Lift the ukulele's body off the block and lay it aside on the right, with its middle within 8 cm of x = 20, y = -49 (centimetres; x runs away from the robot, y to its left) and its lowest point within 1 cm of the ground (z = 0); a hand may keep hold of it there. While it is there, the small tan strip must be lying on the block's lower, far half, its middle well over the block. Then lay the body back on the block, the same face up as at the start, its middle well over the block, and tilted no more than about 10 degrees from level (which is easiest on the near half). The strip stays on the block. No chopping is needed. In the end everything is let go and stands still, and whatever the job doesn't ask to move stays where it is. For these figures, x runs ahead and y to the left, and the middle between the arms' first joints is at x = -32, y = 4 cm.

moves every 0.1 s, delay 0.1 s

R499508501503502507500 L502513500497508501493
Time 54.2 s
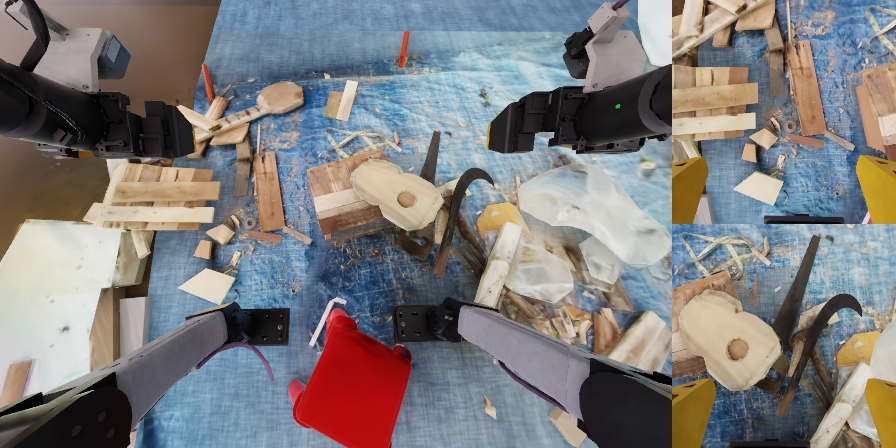C570 R572563308500588547600500500093 L434564306495589546600503504093

R499515503507504515500 L503526501495515503493
R497526506514506527488 L506546502492528505484
R495526510521508536488 L507556504493538506488
R492524514528508542483 L508562505496547506480
R490521518532506545489 L508565507498551506486
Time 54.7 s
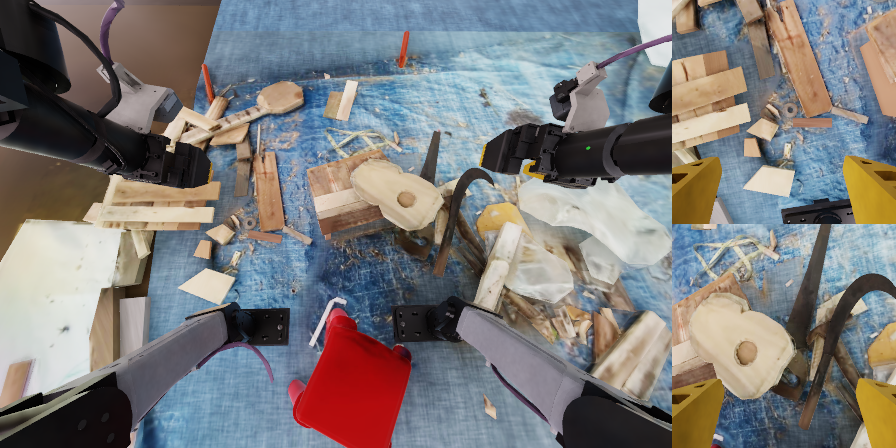C570 R574578306484584552596524490080 L435581304502594533598505479072

R490520515533505547484 L509566508500554505479
R491518510533503548489 L509567508502556505486
R491520499531503550481 L509569505502556504479
R490522489528503550486 L509569503503556504486
R487524482521504547490 L509568500503556502491
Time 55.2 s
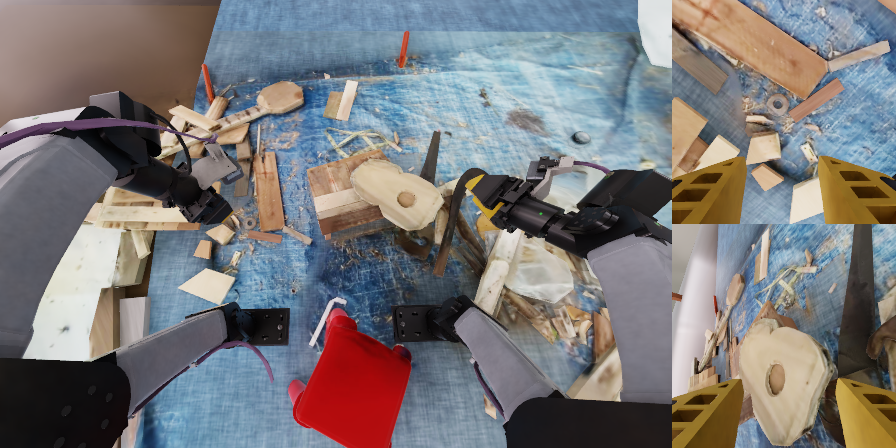C570 R574600304456548576562577486053 L439611302514597517566504425039

R486525479514504543500 L509567498502555502500
R489520484506504533500 L509558496502550500500
R492517487501504525500 L509550495502545500500
R495511493499504516500 L508538496502537499500
R497511494497504513500 L507531495501531499500
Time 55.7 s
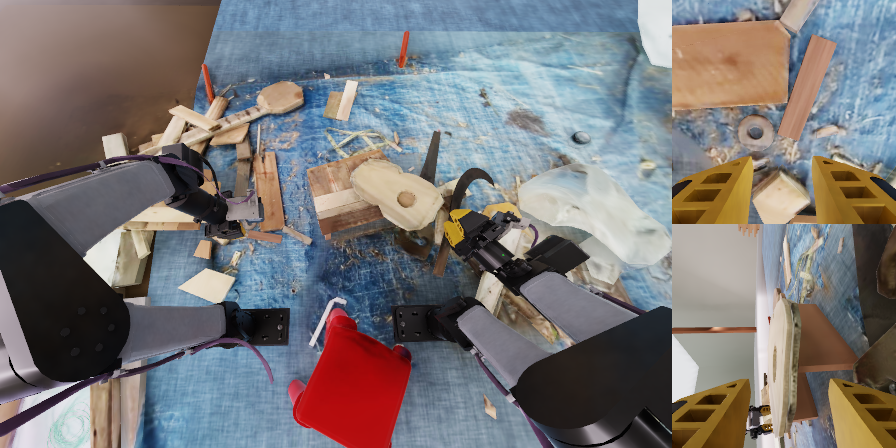C570 R570616296451523584518597484047 L441636298520598505513502401034

R497505496498502509500 L506524494500524499500
R499500498500501506500 L505520492498519499500
R499497499502500504500 L505513492497513499500
R498497498502500503500 L504508492497508499500
R498498498501500504500 L503504491497505500500
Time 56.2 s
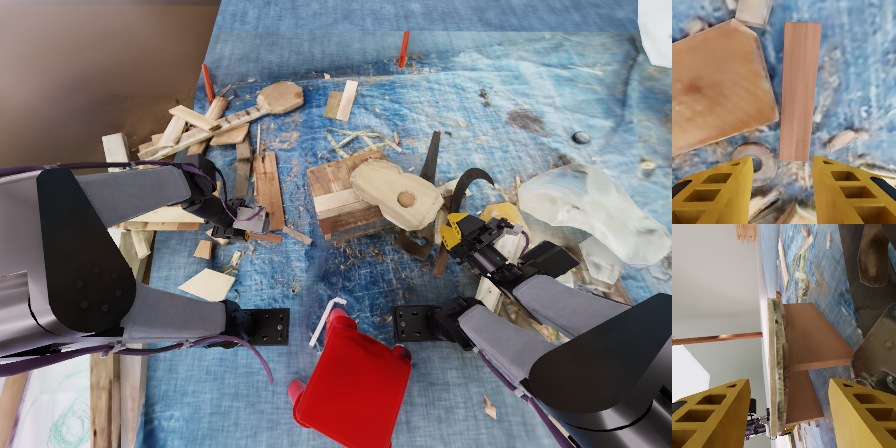C570 R570619295452522585511598481047 L442643298521598502488505401034

R497498498501500504500 L503503490496503499500
R497497498502499503500 L503503490496503499500
R498497499502499502500 L504503490496502499500
R499497499 L503503490496502499500
R499498500 L503502491496501499500
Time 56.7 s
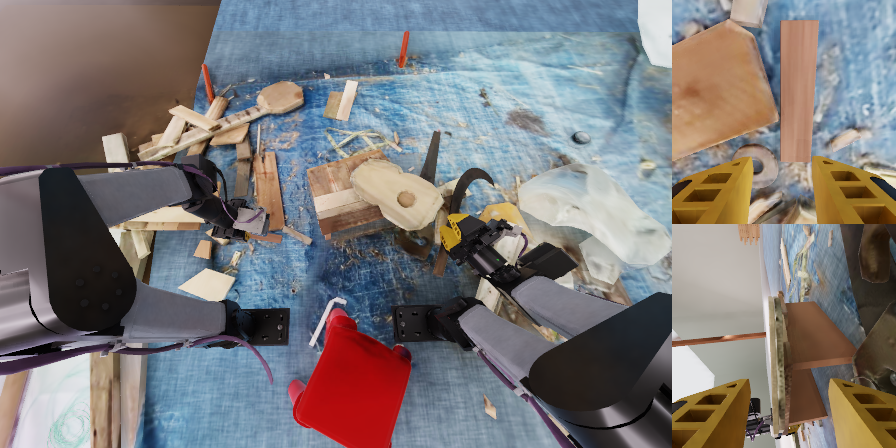C570 R570618295452520585509598482047 L442644298521598502485505401034

L502501493496500499500
L502500494497500500500
L501500494497500500500
L501499496
L500499497
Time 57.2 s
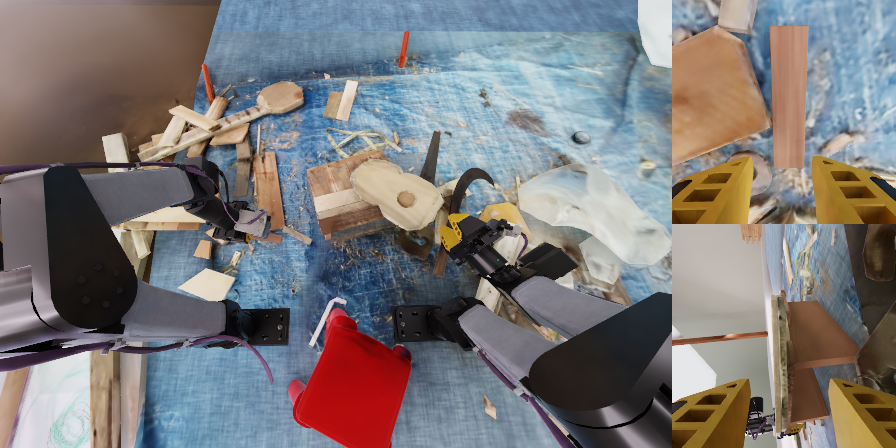C570 R569618295451519585508598483047 L443644297521598500484503401034

hold
hold
hold
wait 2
R492500502500496501500 L500502501
R484499504501491501500 L500505501500500499500
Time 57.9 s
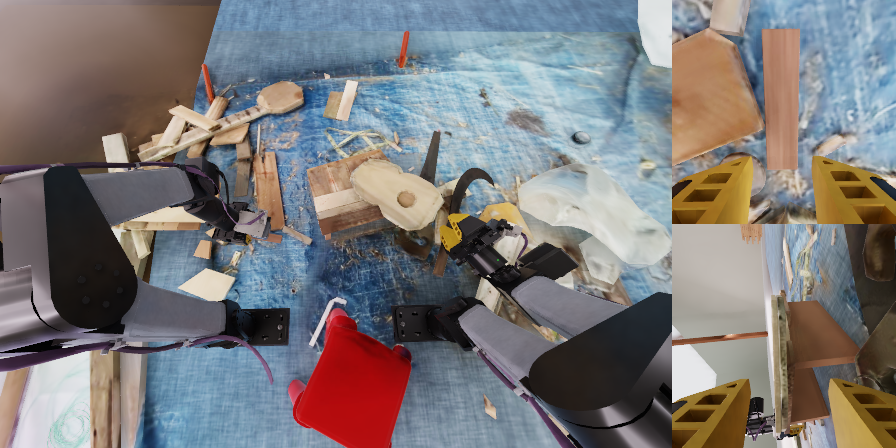C570 R569618295451519585508598483047 L443644296521598498484501401034

R477499505502484502500 L499508501
R473498506504479503500 L499510501
R473495508506477502500 L499510503
R470493509507477501500 L499511505
R473493505507483501500 L499511506503501499500
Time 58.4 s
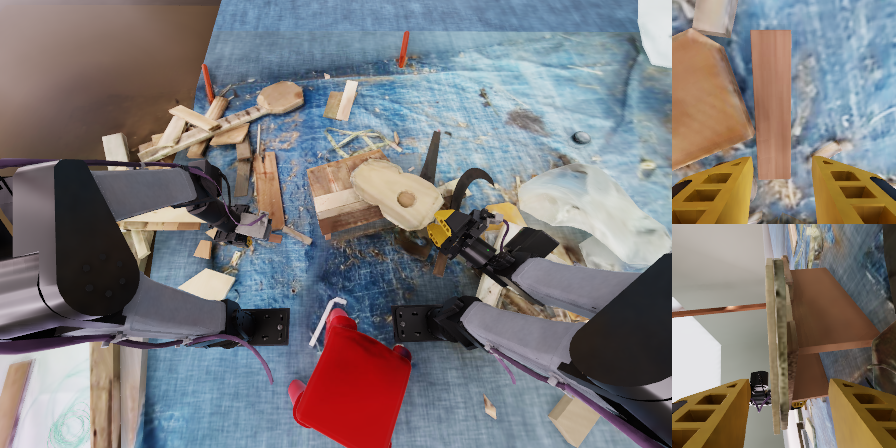C570 R561619297433516572508599485047 L443647294522597494484498401034

R479495503505489501500 L499511508504501499500
R488496503504494501500 L499509508505500500500
R490498502502496501500 L499509508505500500500
R492498502 L499509508505500500500
R494498501 L499510508505500500500
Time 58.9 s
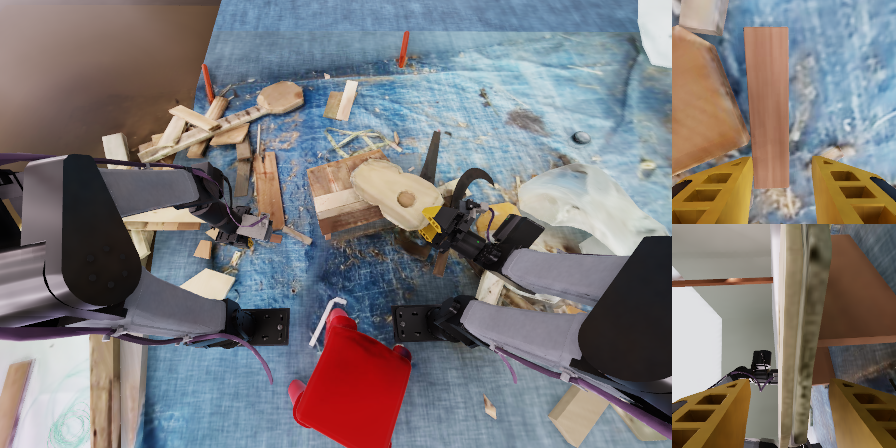C570 R554618299424513564508599490047 L443648294522597493484497401034

R496499501 L499510508505500500500
R498499501 L499510508505500500500
R497497500501499500488 L499510508505500500488
R497495500500499500488 L499510508505500500488
R497492499500499500481 L498510506504500500472
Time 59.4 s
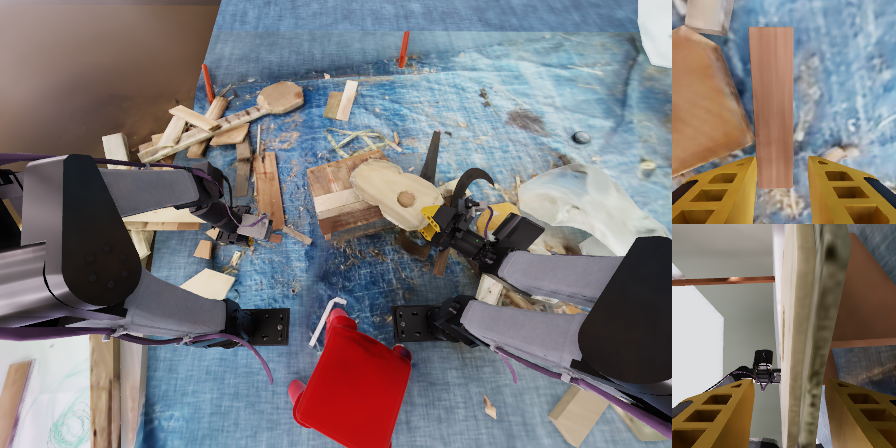C570 R553617299424512563508599491038 L444648295523597495484499401025

R497488499501499500487 L498509503502500500478
R497488499500499500470 L498509500501500500492
R497490499499499501477 L498509500
R497492499499499500490 L497504500
R499493501500499500490 L497499500
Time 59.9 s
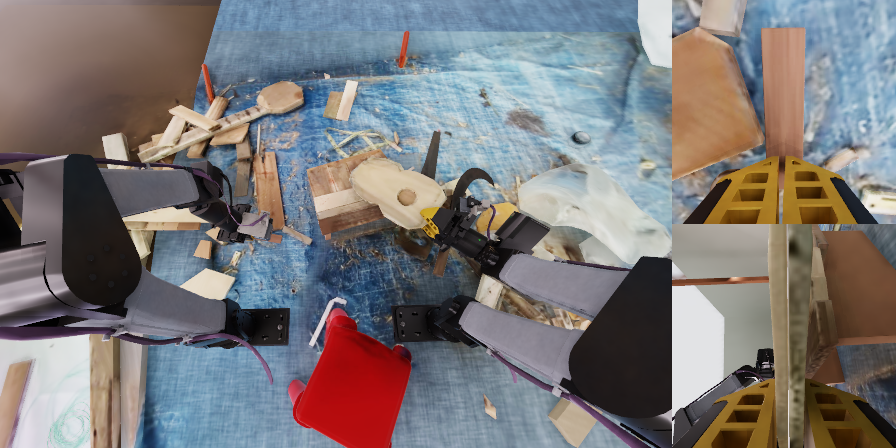C570 R553615299424512564507599491011 L444648296524597497484501401000

R499486501501499499490 L497491500
R500479502501500498490 L497483500
R500471503502501497490 L497476500
R501467504502501496490 L497469502
R500471504 L496470506504500501500
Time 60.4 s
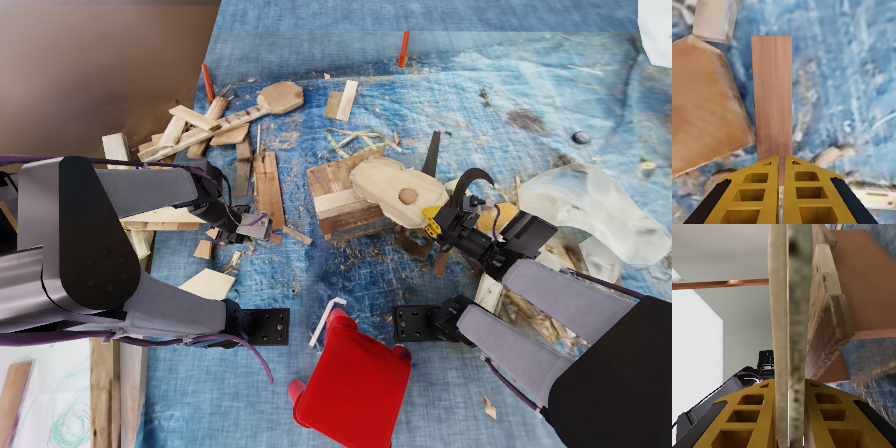C570 R552610298425513565508599489011 L444646294524597494484498401000

R500476504498501499490 L497475505503500501500
R500484503 L497483503
R500488502 L497488504
R500489503 L497489505504500501500
R501489504503499498490 L497490507505500501500
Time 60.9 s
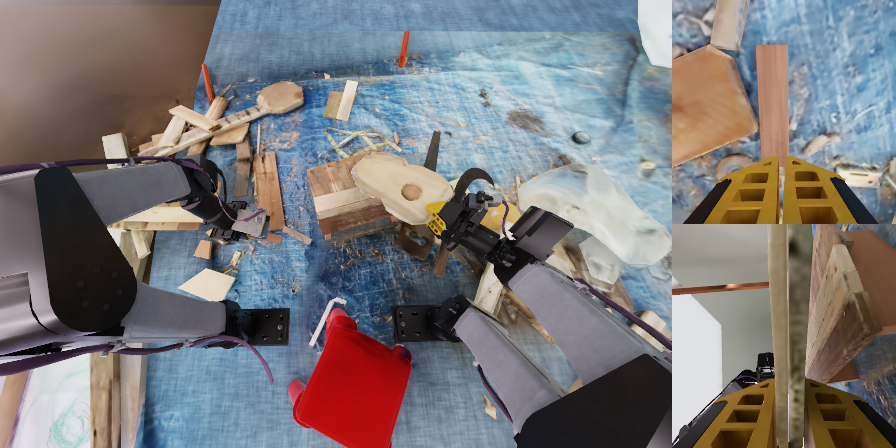C570 R552606298426515565508599485011 L444641294524597493483497401000

R501488505504499498490 L497490508505500501500
R501487505505499497490 L497490508505500501500
R501488504504499497490 L497492507504500501500
R501492503504499498490 L497494505
R500497501 L498498502
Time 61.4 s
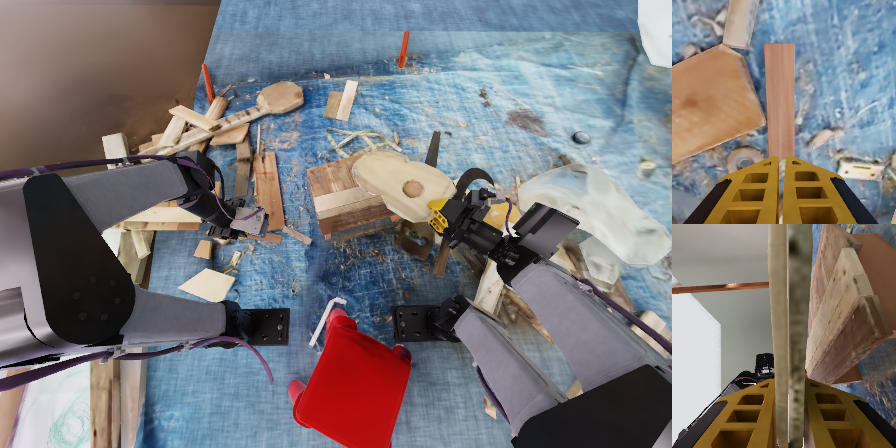C570 R553603299426515566509599487011 L444639296523597497483501401000

hold
hold
hold
hold
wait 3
R499502499
